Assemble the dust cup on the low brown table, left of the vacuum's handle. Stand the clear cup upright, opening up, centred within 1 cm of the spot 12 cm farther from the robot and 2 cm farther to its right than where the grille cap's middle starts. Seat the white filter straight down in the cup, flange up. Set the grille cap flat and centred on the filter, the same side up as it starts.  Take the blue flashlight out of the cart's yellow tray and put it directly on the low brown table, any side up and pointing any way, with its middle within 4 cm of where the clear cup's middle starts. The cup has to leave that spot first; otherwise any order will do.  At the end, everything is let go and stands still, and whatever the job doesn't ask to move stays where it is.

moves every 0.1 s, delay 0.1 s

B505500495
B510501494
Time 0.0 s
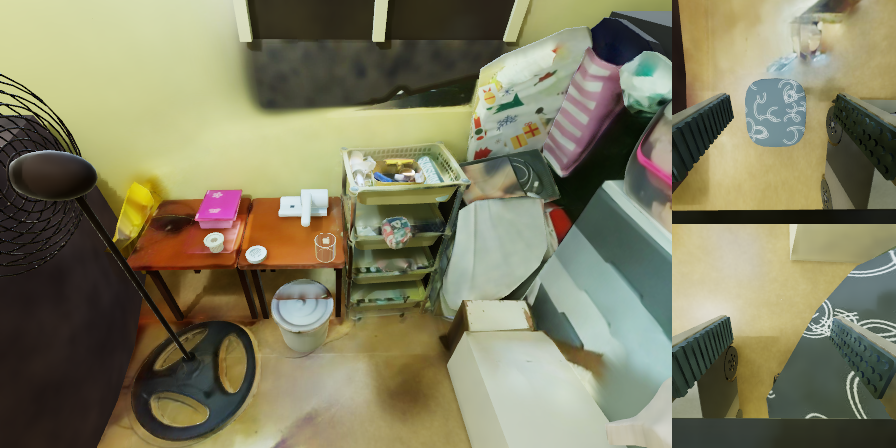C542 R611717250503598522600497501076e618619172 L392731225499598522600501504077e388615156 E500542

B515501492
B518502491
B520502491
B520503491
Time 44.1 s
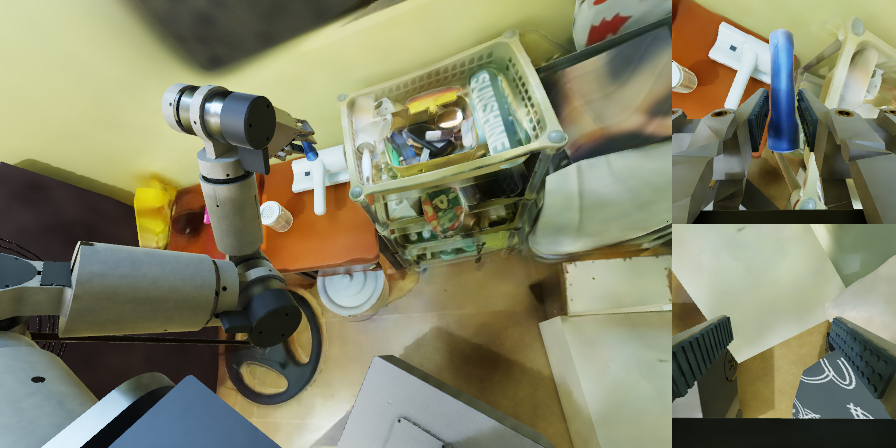C561 R603710195513598518589497455076e573612122 L431631351504590543589477540024e420607274 E534574

L493536502502502508490e483515480
L493548499502504509490e478518475
L494556494503507510490e473519469
L494562485502509510490e471517465
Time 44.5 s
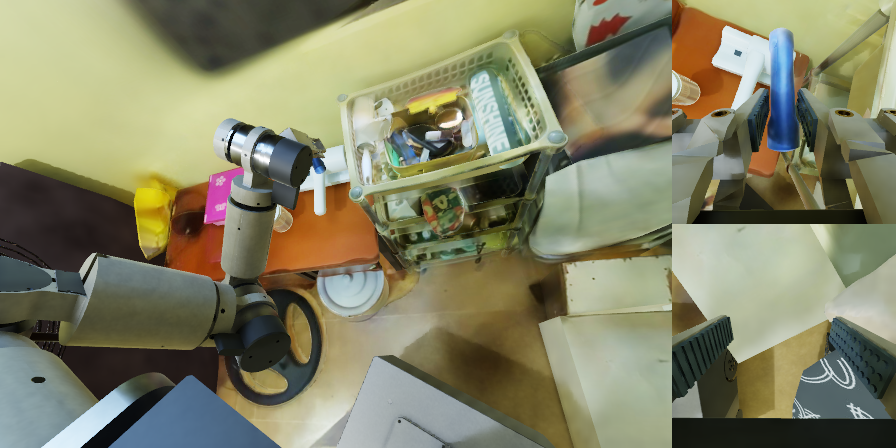C561 R603710195513598518589497455076e573612122 L429649352496588547593486534024e412614265 E534574

L497566477501511509490e469515463
L499568468500513508490e468511462
L500567460499513506490e469507462
L502563453498514504490e471504464
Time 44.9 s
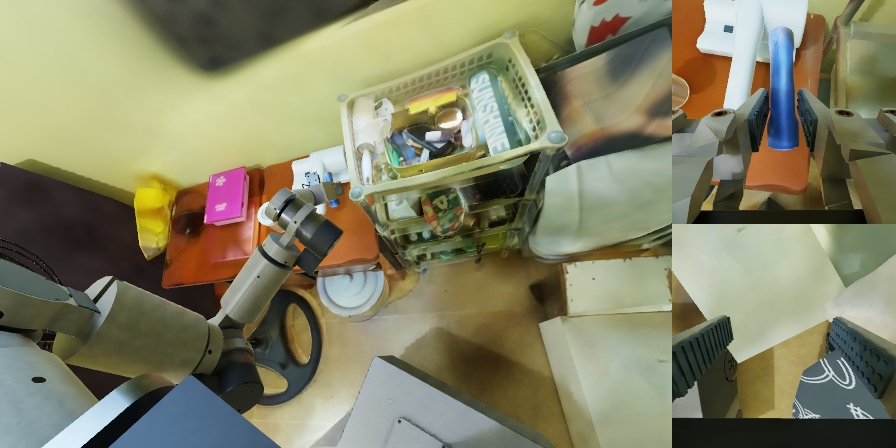C561 R603710195513598518589497455076e573612122 L430680340494587550599498514024e398620248 E534574

L503556450496513503490e474501468
L502546453496511501490e479499474
L501532462497509500490e483498479
L499519476498505501490e490499488
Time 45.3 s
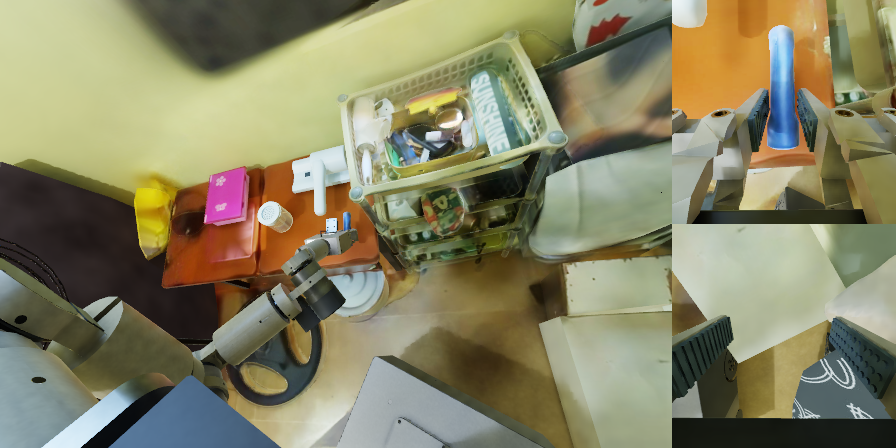C561 R603710195513598518589497455076e573612122 L431700320501589546600500497024e389620236 E534574

L500507492e497500497
L500501498
hold
hold
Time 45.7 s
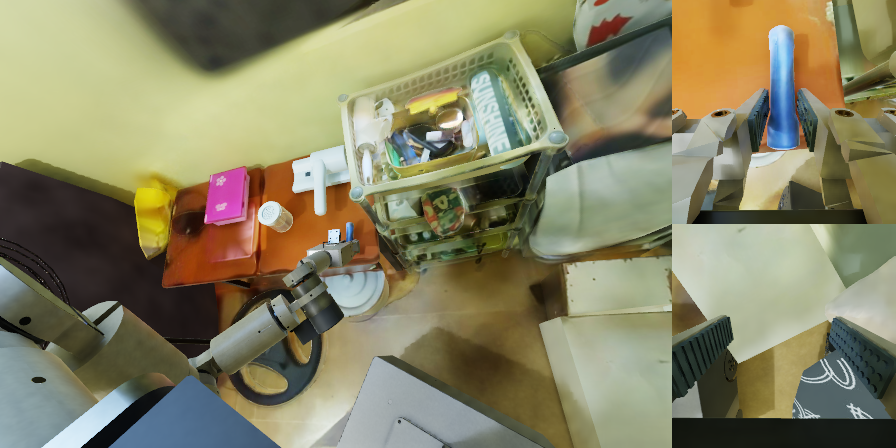C561 R603710195513598518589497455076e573612122 L431702318501589546600501495024e388620234 E534574

hold
L500506499
L500512499
L500513499
L500508499
L500504500
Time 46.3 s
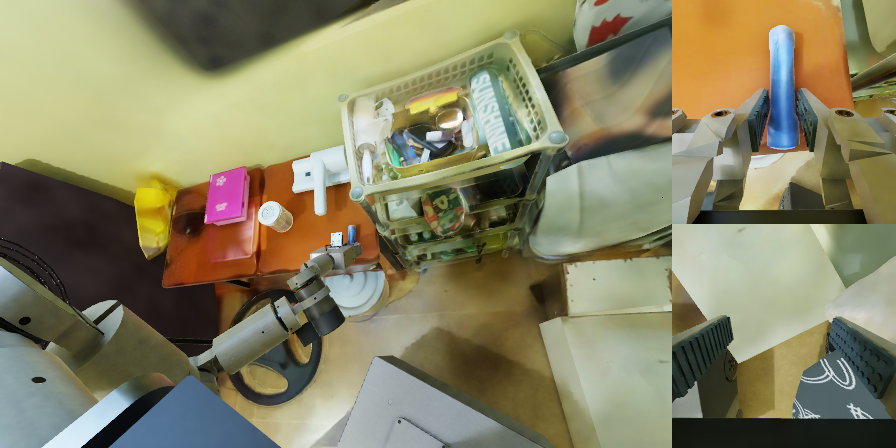C561 R603710195513598518589497455076e573612122 L431706318502589546600501495024e388620235 E534574

L500502501500500500514
L500500501500500500514
L500500500500500500512
hold
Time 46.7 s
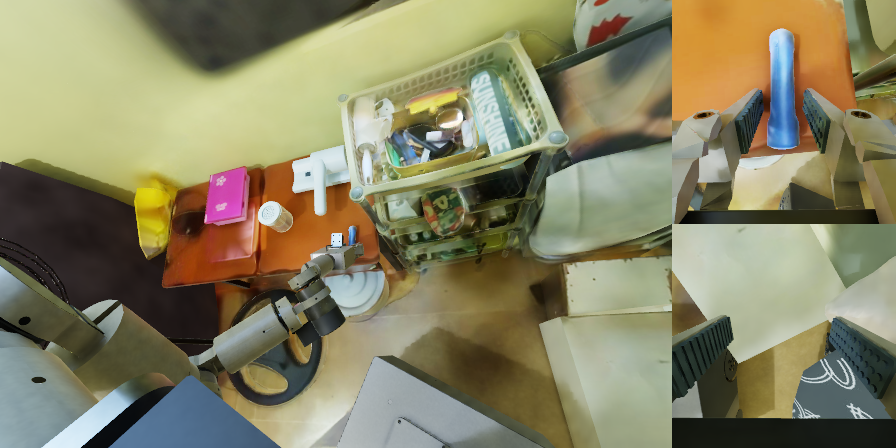C561 R603710195513598518589497455076e573612122 L431707318501589546600501495036e388620235 E534574

hold
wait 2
L500493497
L500485493
L500476487500500499508
